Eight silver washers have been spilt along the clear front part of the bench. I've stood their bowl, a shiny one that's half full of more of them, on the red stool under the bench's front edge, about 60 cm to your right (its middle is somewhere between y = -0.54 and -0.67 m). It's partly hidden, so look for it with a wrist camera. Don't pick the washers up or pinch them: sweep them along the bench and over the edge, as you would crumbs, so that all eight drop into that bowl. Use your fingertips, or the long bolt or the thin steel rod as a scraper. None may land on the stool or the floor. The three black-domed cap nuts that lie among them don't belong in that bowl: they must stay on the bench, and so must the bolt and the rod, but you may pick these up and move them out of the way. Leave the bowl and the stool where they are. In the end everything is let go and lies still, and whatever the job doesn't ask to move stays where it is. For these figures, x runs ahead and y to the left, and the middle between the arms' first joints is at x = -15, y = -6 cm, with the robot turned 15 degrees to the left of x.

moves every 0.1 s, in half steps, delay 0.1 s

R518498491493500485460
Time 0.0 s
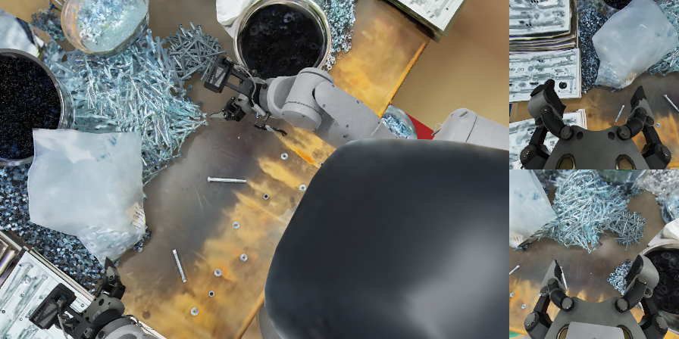C578 R477717344427561530538501592121e588709294 L412709238435558549560501580121e515705171

R538498481485502469460
R540486482486502466460
R538484481487500468460
R539486483487500468460e560374766
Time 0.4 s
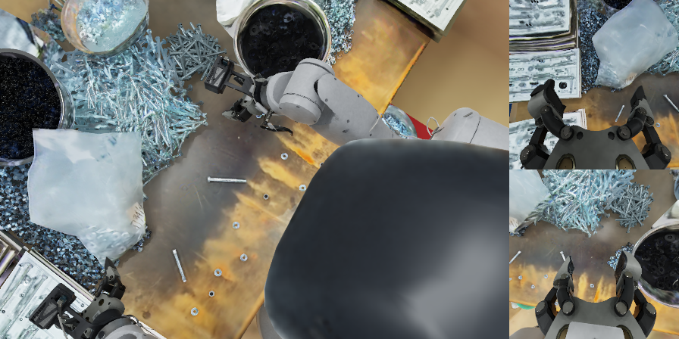C578 R484718340441578522540505591072e585706302 L412709238435558549560501580121e515705171

R554494497495498458465e550322773
R567498501494500452481e516304721
R571498512495502451492e491314659
R559490520498502459500
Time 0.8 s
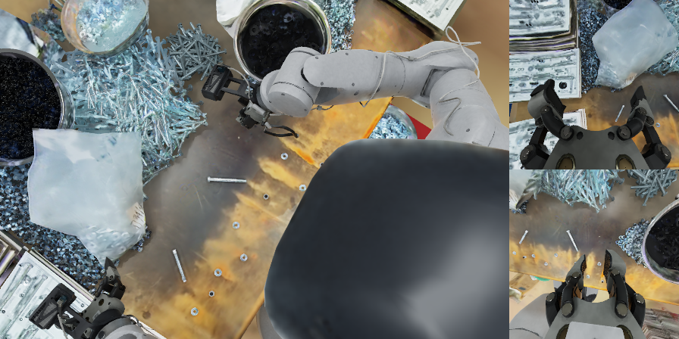C578 R493717332463592510540507591032e590681342 L412709238435558549560501580121e515705171

R545488505494502464500
R545490496489502464500e464390544
R544488499489502464500
R540488501490504466500
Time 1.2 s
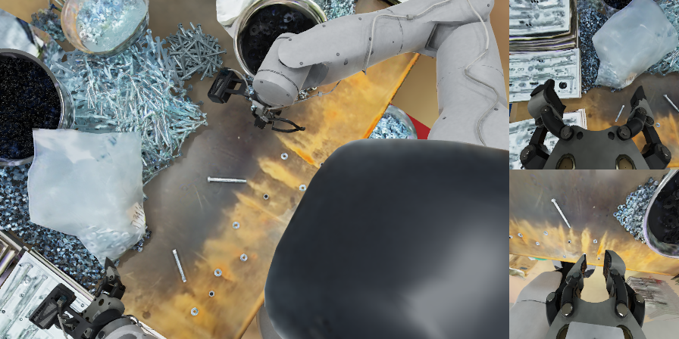C578 R504717330491600501542503591031e584657356 L412709238435558549560501580121e515705171

R538490493490504466500
R539492490489502464500
R539494487488500465500
R543512490498500485500
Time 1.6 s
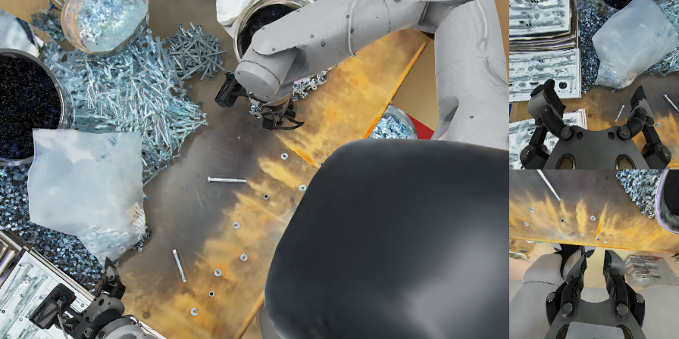C578 R513716326517598490544501590031e577643358 L412709238435558549560501580121e515705171

R547532489505500504500
R550534483503500505500e545494500
R554538481503500505500e544494499
R553542483505500508500
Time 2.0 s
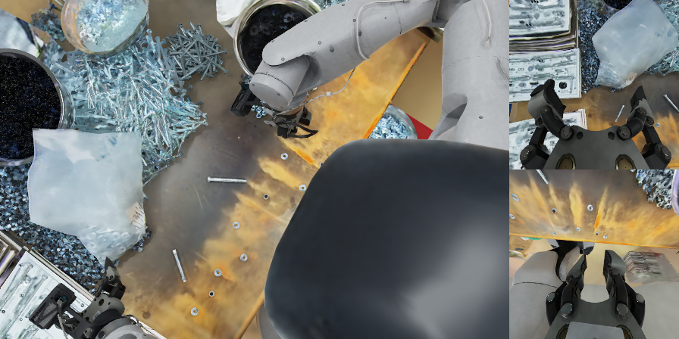C578 R522722324517598492544500590031e581640358 L412709238435558549560501580121e515705171

R548538482503500508500
R549542481501500506500
R549550481503500508500
R547546480502502503500
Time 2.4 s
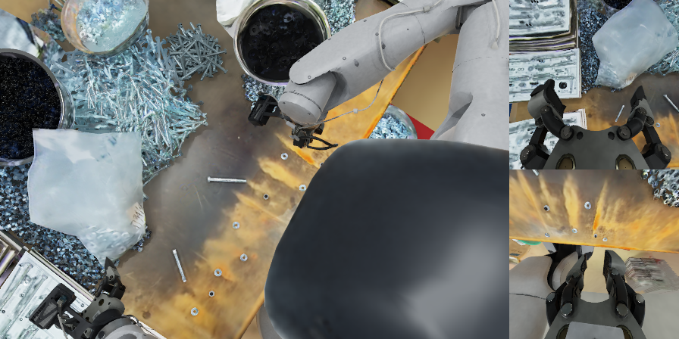C578 R530730321510599496543500590031e590642357 L412709238435558549560501580121e515705171

R545548481502502503500
R542556483503500508500
R545552481500500504500
R539554483502500503500
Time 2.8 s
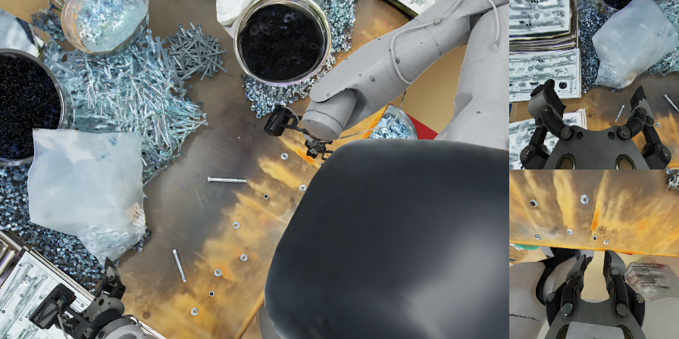C578 R537740318504600498544500590031e597645356 L412709238435558549560501580121e515705171

R532558487503500505500
R532556487502500503500
R522534491
R515528493
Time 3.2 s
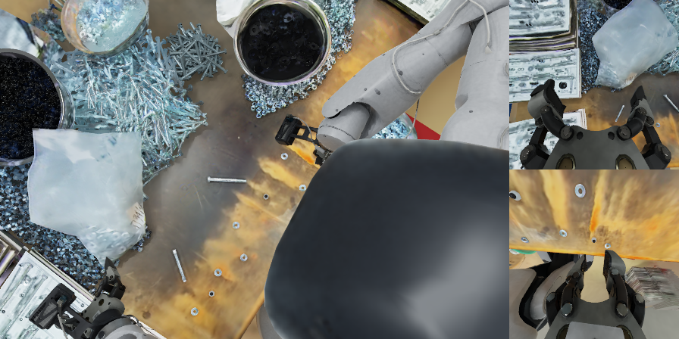C578 R542750317500600501544499590031e598647355 L412709238435558549560501580121e515705171

R505530497
R508532497
R507526496
R507520496
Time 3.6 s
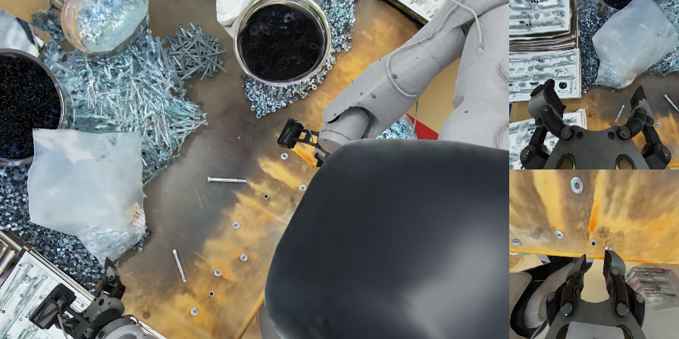C578 R543755316500600501544499590031e596649355 L412709238435558549560501580121e515705171

R505516497
R505516497
R503516498
R503516498
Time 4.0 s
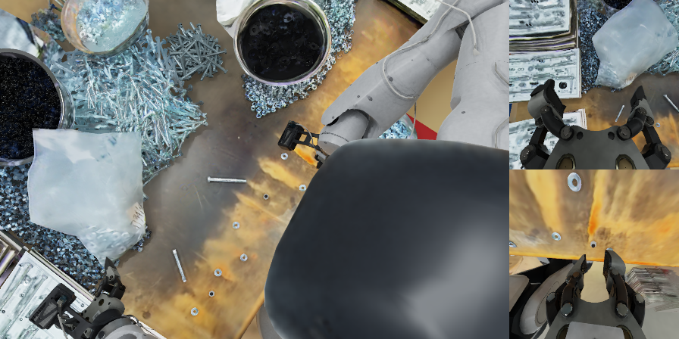C578 R544759316500600501544499590031e595650355 L412709238435558549560501580121e515705171

R503512498
R503508498
R501504497
hold
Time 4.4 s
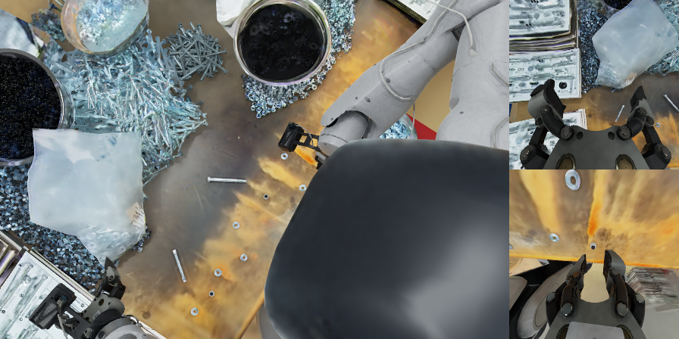C578 R544760316501600500544499590031e594651355 L412709238435558549560501580121e515705171

hold
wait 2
R497522499
R493540500
R494534499
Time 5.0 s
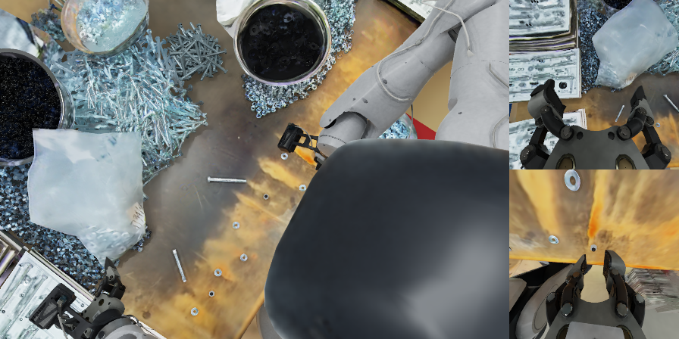C578 R544763316500600500544499590031e592652356 L412709238435558549560501580121e515705171

R498520497
R499512498
R499506498498500501470
R499502498500500500470
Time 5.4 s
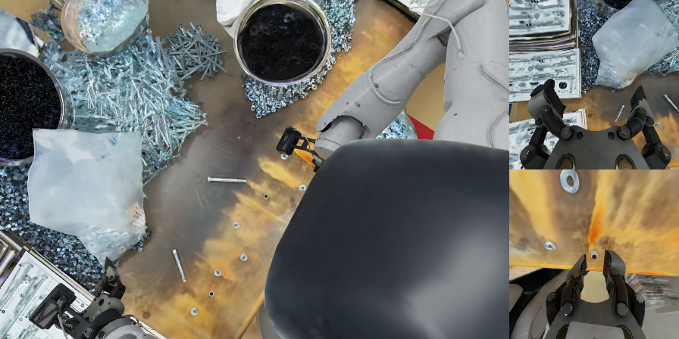C578 R543767315501600500544500590025e589655356 L412709238435558549560501580121e515705171

R500500500500500500482
hold
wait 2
R499472503
R499444503
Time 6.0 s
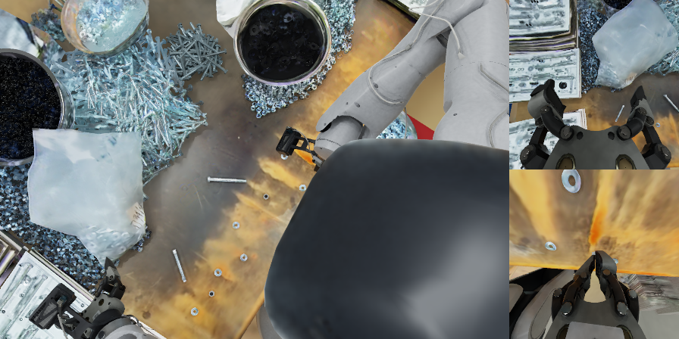C578 R543767315501600500544500590000e590654356 L412709238435558549560501580121e515705171

R496458500
R497484499
hold
hold
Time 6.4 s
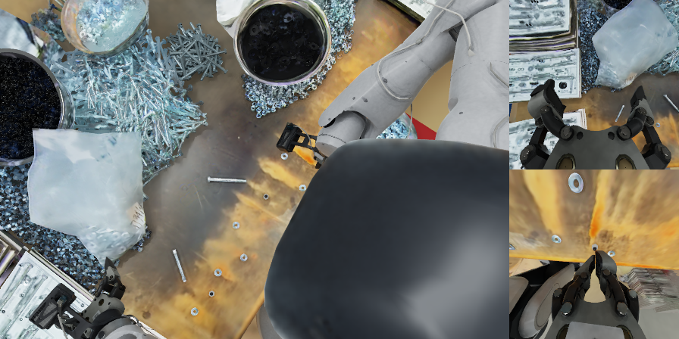C578 R543761315500600500544500590000e593651356 L412709238435558549560501580121e515705171

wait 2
R500500500500500500530
R500500500500500500530
R500500500500500500523
R500500500500500500506
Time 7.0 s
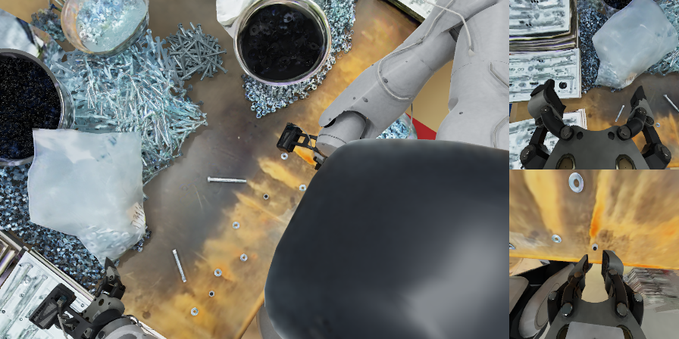C578 R543761315500600500544500590026e593651356 L412709238435558549560501580121e515705171

hold
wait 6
R500522500
R500540500
R502536499
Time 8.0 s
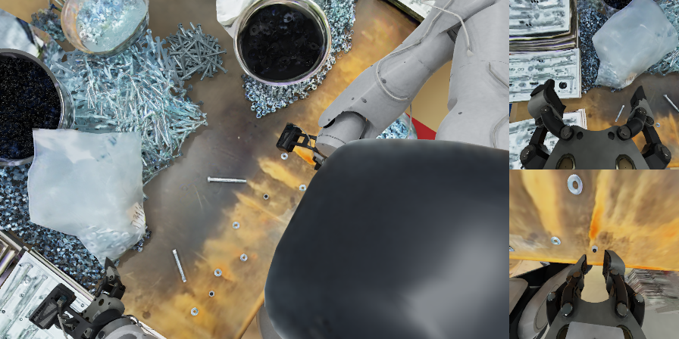C578 R543763316500600500544500590029e592652356 L412709238435558549560501580121e515705171

R501522497
R499514498
R499508498499500498471
R499504498500500500471
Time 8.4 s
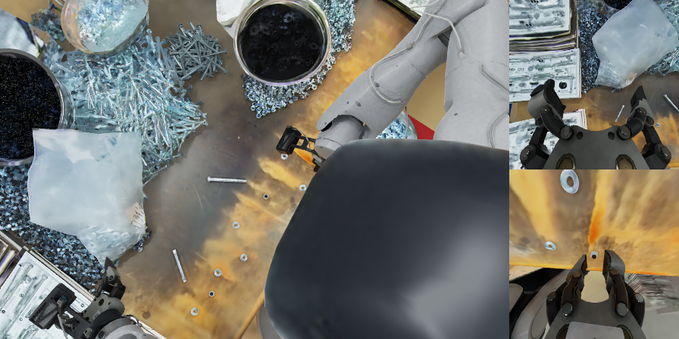C578 R543767316501600500544500590024e590654356 L412709238435558549560501580121e515705171

R499502498500500500482
hold
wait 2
R500472500
R500444500
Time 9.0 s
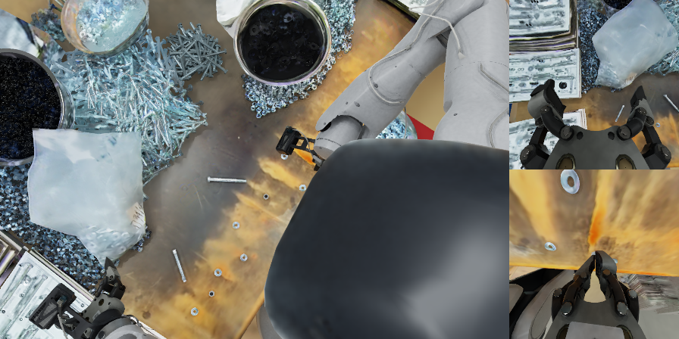C578 R544767315501600500544499590000e590654356 L412709238435558549560501580121e515705171

R494458501
R495484503
hold
hold
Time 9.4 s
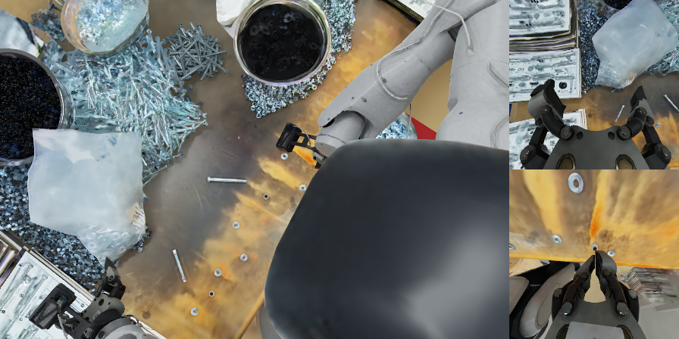C578 R543761316501600500544500590000e593651356 L412709238435558549560501580121e515705171

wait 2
R500500500500500500530
R500500500500500500530
R502500499500500500523
R500500500500500500506
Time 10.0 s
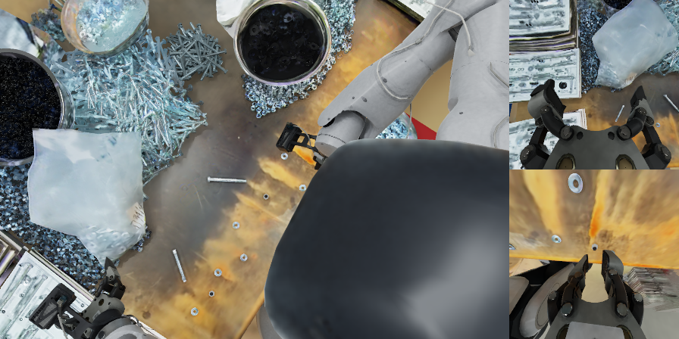C578 R543760316501600500544500590026e593651356 L412709238435558549560501580121e515705171

hold
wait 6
R500522500
R500542500
R504538495
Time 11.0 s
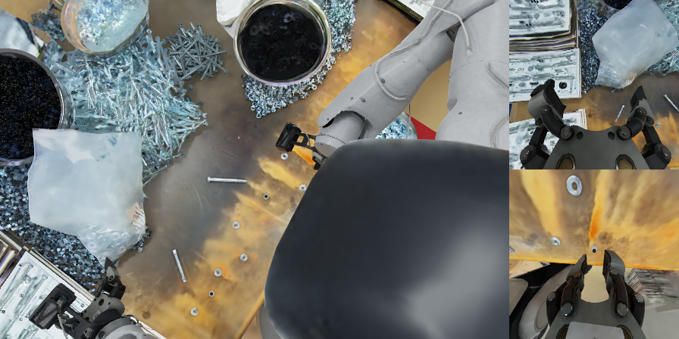C578 R543763316501600500545499589029e592652356 L412709238435558549560501580121e515705171

R504522495
R501514497
R499508498498500501471
R501504497498498501471
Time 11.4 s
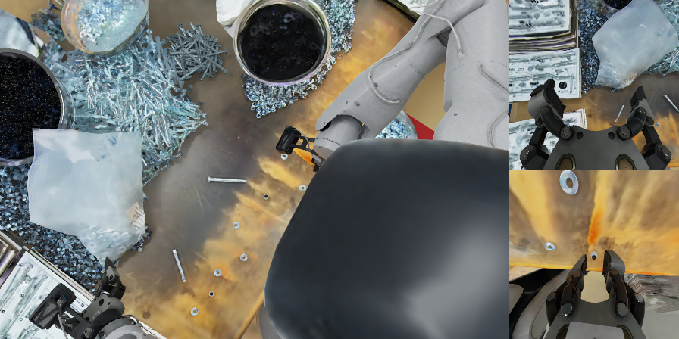C578 R543767316501600500544499590024e589655356 L412709238435558549560501580121e515705171

R502502499500500500482
hold
hold
hold
